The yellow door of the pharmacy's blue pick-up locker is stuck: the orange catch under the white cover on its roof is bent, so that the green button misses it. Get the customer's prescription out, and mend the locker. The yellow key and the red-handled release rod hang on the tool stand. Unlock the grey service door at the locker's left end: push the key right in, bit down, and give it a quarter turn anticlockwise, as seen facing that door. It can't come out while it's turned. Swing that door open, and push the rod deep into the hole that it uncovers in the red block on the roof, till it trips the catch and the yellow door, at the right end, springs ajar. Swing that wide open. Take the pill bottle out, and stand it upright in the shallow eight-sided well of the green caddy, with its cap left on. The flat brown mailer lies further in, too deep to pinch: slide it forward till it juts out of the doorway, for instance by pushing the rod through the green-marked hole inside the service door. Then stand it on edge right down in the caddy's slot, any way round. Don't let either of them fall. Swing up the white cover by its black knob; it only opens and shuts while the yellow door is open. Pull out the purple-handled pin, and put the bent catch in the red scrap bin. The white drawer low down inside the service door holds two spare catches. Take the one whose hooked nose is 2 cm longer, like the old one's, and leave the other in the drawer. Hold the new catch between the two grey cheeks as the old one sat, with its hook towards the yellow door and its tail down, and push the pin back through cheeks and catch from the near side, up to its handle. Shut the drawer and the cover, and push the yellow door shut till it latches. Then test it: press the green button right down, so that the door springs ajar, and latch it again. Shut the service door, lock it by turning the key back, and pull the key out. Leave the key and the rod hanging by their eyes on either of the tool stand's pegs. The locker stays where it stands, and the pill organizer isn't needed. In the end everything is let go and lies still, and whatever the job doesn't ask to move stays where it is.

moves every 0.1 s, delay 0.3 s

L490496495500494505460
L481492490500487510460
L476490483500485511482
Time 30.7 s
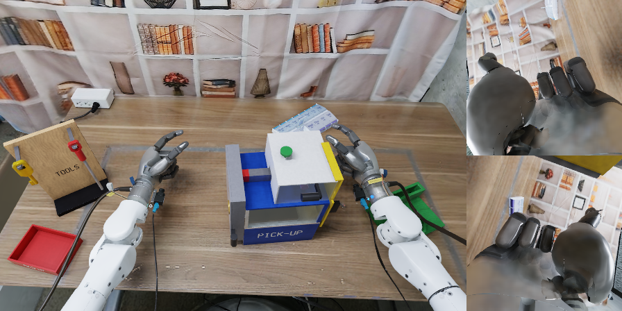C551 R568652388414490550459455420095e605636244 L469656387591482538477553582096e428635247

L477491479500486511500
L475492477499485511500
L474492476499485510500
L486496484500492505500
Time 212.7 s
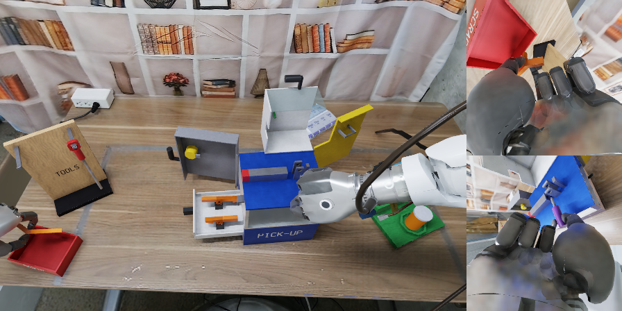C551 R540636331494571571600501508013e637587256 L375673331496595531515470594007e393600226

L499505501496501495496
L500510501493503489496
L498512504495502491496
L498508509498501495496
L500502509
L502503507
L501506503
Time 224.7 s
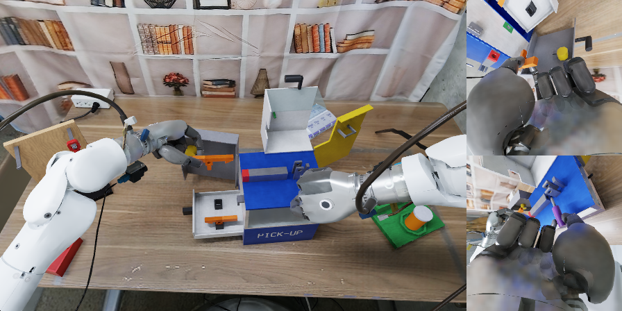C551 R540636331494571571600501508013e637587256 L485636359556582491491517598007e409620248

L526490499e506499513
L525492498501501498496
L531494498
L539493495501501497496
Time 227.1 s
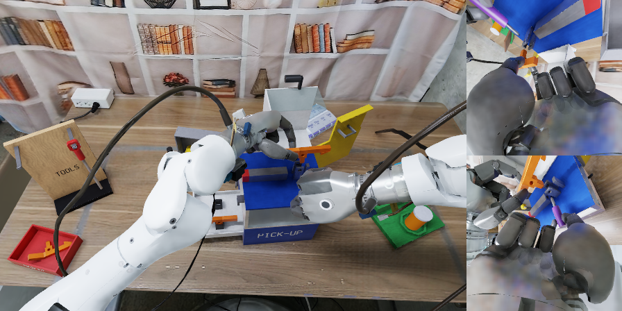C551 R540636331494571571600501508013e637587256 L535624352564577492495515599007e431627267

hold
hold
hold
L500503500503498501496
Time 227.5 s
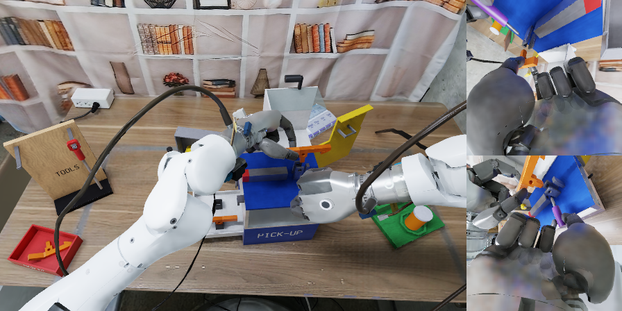C551 R540636331494571571600501508013e637587256 L535623352564576492494515599007e431627267

L500506500506496503496
L502514496504497503496
L502519495502498502496
L500520497
L500519498
L500515499
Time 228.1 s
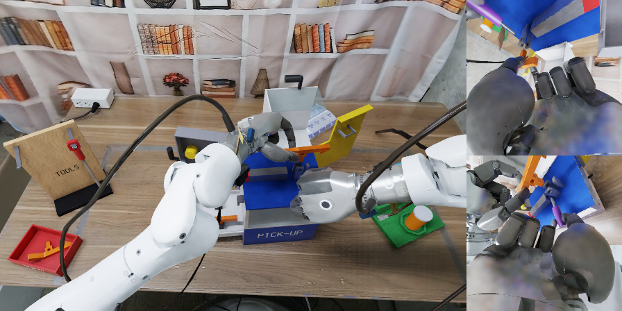C551 R540636331494571571600501508013e637587256 L535625353562578501489507599007e431628266

L499513500
L499511500
L499511500
L499509499
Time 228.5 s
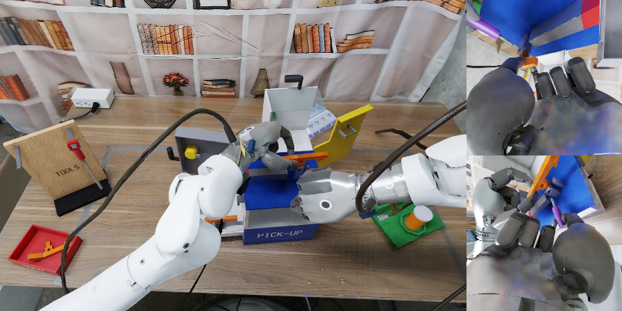C551 R540636331494571571600501508013e637587256 L535630352562579502489506599007e431630263

L499509499
L499510500
L499509500
L499506500
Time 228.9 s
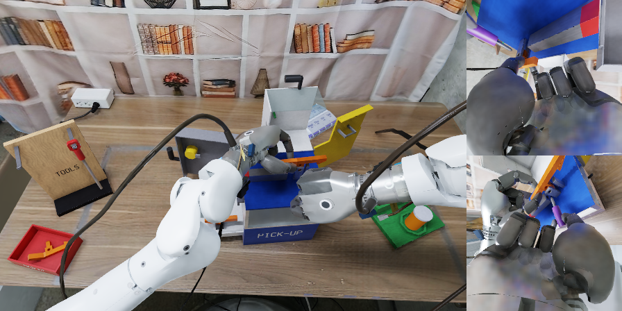C551 R540636331494571571600501508013e637587256 L535633352562579502488506599007e431631261

L499503500
L499502500
L499502500
hold
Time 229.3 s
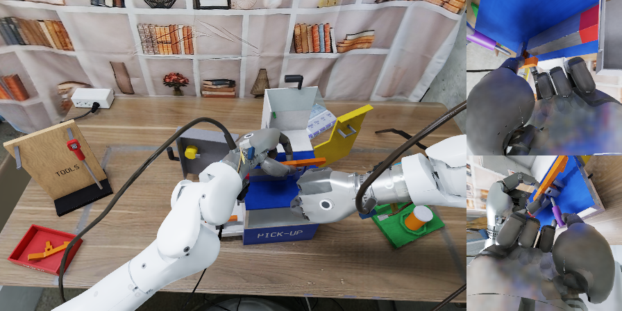C551 R540636331494571571600501508013e637587256 L535635352562579502489507599007e431631260

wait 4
R500500503501501500491
R500501507502502501491
R499501507
R499500505
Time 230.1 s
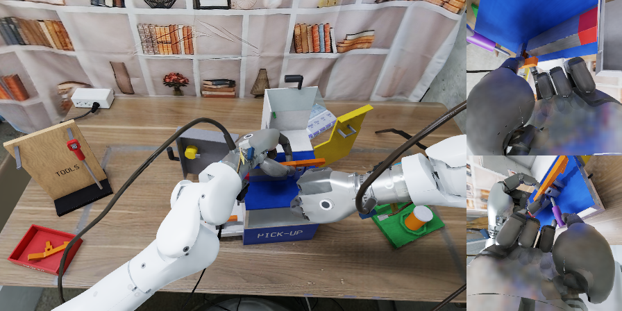C551 R541636332494570571600501507013e637588256 L535636352562579502489507599007e431631260

R499500505
R499500505e495508505
R499500506e495508507
R499499508
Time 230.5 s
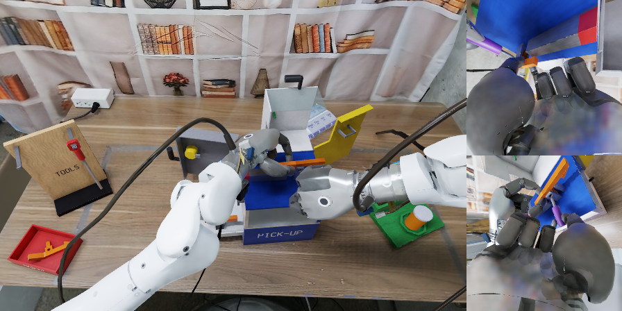C551 R540636334495569572600502506013e637589257 L535636352562579502489507599007e431631260

R500499507
R499499506
R499500507
R499499506
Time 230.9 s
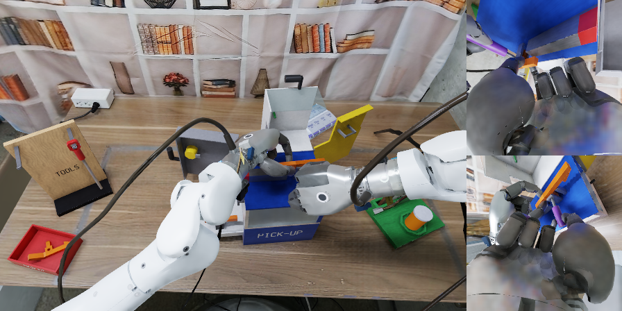C551 R540637336494569572600502506013e635591259 L535636352562579502489507599007e431631260

R500499504
R500500503
R500500503
R500500503
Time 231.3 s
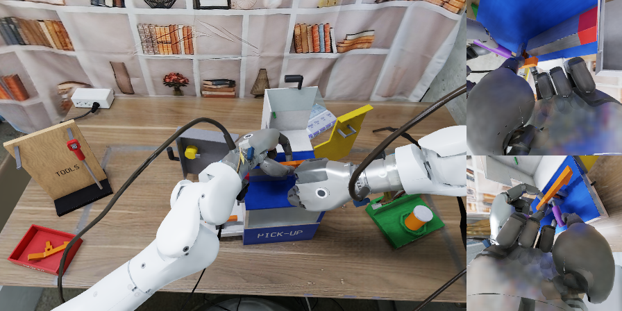C551 R540636337494570572600502506013e635591260 L535636352562579502489507599007e431631260

R500500503
R500500503
R500500503
R500500503
R500500503
R500500503
R500499503
R500499503
R500500503
R500500503 L500500500500500500530
R500499503 L500500500500500500530
R500499502 L500500500500500500520
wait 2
